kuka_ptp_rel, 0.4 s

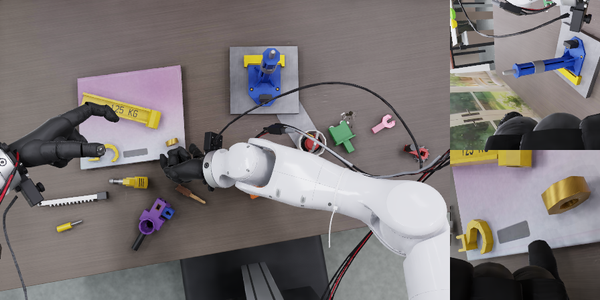R joints -33 -80 -7 -66 -117 -14 -19, 455 156 62, 47 9 -88, 20 -98 0, 53, tips -4 -108 201, 4 -179 198, -3 -123 118, 10 -123 107, 23 -120 99. L joints 34 -16 -35 -87 -51 11 -54, 450 239 387, -28 -96 -6, 66 -15 -74, 74, tips -50 97 200, -42 187 201, -27 122 116, -12 121 111, 6 120 104. Camera 347 50 1167, 8 -1 -100, -16 -99 0

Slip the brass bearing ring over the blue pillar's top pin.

R: PTP_REL {A1 0.40, A2 -1.00, A3 -0.38, A4 1.89, A5 -0.06, A6 0.23, A7 -1.90}
R: GRIP(54.4)
L: GRIP(74.8)
